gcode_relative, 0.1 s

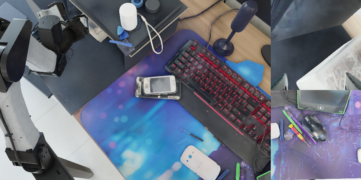R 276 -278 311, 44 0 -90, -2 -100 -1, 98. L 363 535 49, 77 52 -37, 63 -53 57, 58. Camera 159 8 746, 24 27 -93, 75 -66 0

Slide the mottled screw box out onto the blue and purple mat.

T2 G91 G1 X-0.3 Y0.3 Z-4.9 A0.0 B0.0 C0.0 S57.3
